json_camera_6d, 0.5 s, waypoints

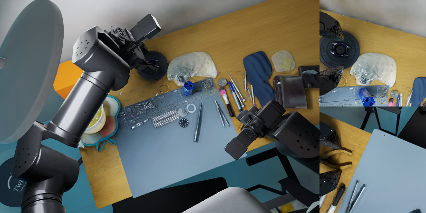R 299 65 967, 12 14 98, -72 -66 18, 44. L -26 -153 956, 45 2 89, 44 87 -24, 53. Camera 960, 0 -27 -96
{"right": {"position": [0.299, 0.065, 0.967], "rotation": [-0.679, 0.734, -0.023, -0.725, -0.664, 0.183], "gripper": 0.044}, "left": {"position": [-0.026, -0.153, 0.956], "rotation": [0.778, -0.497, -0.385, 0.437, 0.867, -0.239], "gripper": 0.053}}

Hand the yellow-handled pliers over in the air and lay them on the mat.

{"right": {"position": [0.296, 0.060, 0.944], "rotation": [-0.679, 0.733, -0.023, -0.724, -0.665, 0.183], "gripper": 0.000}, "left": {"position": [-0.026, -0.153, 0.956], "rotation": [0.778, -0.497, -0.384, 0.437, 0.867, -0.239], "gripper": 0.054}}
